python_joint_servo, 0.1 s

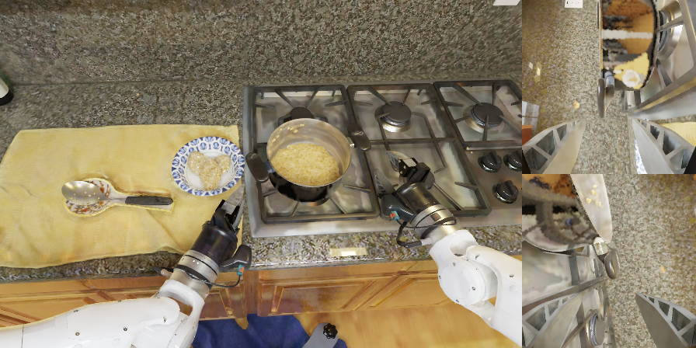R joints 62 -21 -97 -108 24 -2 -30, 575 -343 142, 96 22 -17, 21 -18 96, 51. L joints -6 -42 38 -124 -13 41 36, 532 -17 131, 85 -52 -8, -7 4 -100, 46. Camera 171 -8 770, 54 -7 -84, -10 -99 2
right.servo_j([1.087, -0.363, -1.698, -1.892, 0.413, -0.031, -0.528])
right.gripper.move(0.051)
left.servo_j([-0.109, -0.741, 0.670, -2.165, -0.221, 0.722, 0.637])
left.gripper.move(0.046)

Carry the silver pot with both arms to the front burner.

right.servo_j([0.951, -0.366, -1.608, -1.823, 0.310, -0.060, -0.598])
left.servo_j([-0.102, -0.744, 0.666, -2.161, -0.218, 0.726, 0.647])
left.gripper.move(0.047)
